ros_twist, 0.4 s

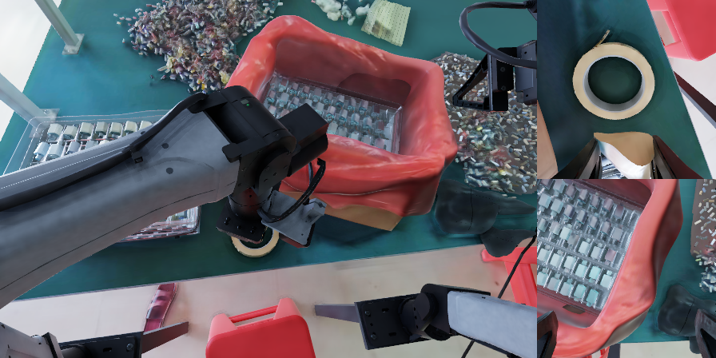R 280 -358 309, 47 -1 -88, -1 -100 1, 98. L 191 -9 127, -1 -1 -100, -90 43 1, 37. Camera 63 0 547, 44 -10 -89, -12 -99 6

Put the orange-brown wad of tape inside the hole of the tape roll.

right_twist: {linear: {x: 0.000, y: 0.000, z: 0.000}, angular: {x: 0.00, y: 0.00, z: 0.00}}
right_gripper: {position: 0.098}
left_twist: {linear: {x: 0.012, y: -0.004, z: -0.104}, angular: {x: 0.01, y: 0.01, z: 0.02}}
left_gripper: {position: 0.036}
